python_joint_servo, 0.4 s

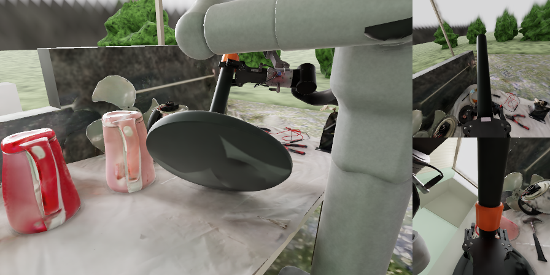R joints -16 11 -13 -133 63 17 -13, 436 -66 371, 90 44 6, 31 -52 -80, 62. L joints -85 4 65 -79 -75 48 6, 495 -254 505, 42 -81 -40, -90 -42 -11, 42. Camera -23 659 473, 55 -76 -35, -81 -59 -1
right.servo_j([-0.287, 0.184, -0.231, -2.315, 1.108, 0.295, -0.226])
right.gripper.move(0.062)
left.servo_j([-1.478, 0.061, 1.127, -1.377, -1.317, 0.830, 0.113])
left.gripper.move(0.042)

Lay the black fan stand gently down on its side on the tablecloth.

right.servo_j([-0.290, 0.188, -0.211, -2.308, 1.127, 0.296, -0.217])
right.gripper.move(0.021)
left.servo_j([-1.507, 0.046, 1.154, -1.346, -1.333, 0.816, 0.108])
left.gripper.move(0.000)
